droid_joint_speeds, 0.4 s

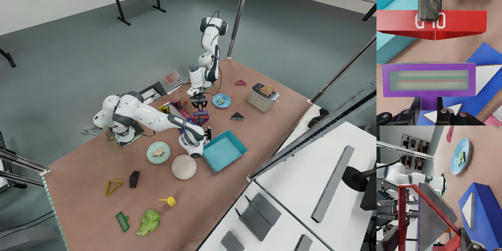R joints 12 37 17 -95 62 97 -51, 436 -33 230, -61 75 -27, 32 -9 -94, 76. L joints 3 3 -59 -129 28 143 -29, 359 55 229, 35 -8 -93, -70 -69 -20, 22. Camera 871 -572 1204, -40 38 -83, 68 73 0

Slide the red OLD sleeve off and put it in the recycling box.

[0.00, -0.01, 0.01, -0.02, 0.01, 0.02, -0.02, 0.57, -0.01, -0.01, 0.01, 0.00, 0.00, 0.01, 0.00, 1.00]
